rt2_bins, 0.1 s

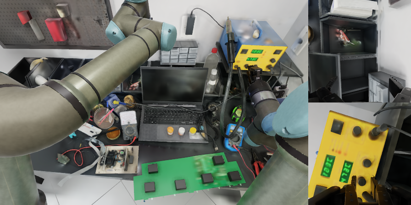R 681 -358 280, 100 -3 -6, -6 -24 -97, 28. L 778 127 317, 42 -1 -91, 91 -2 42, 87. Camera 80 11 760, 62 8 -78, 9 -100 -3

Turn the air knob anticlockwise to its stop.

0 129 129 128 147 127 127 175 128 128 128 128 128 128 1
